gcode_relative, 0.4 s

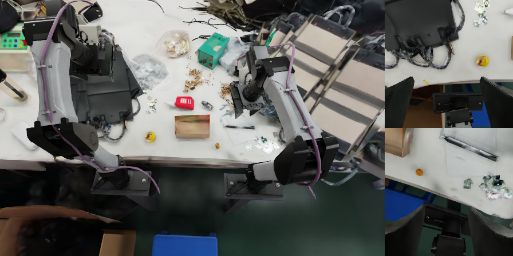R 215 -199 188, 21 17 -96, 28 -95 -10, 55. L 276 303 300, 45 -2 -89, -3 -100 1, 87. Camera -198 -39 838, 47 3 -88, 4 -100 -2

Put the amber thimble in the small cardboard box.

T1 G91 G1 X-30.0 Y55.3 Z-66.4 A0.5 B9.2 C8.9 S43.5
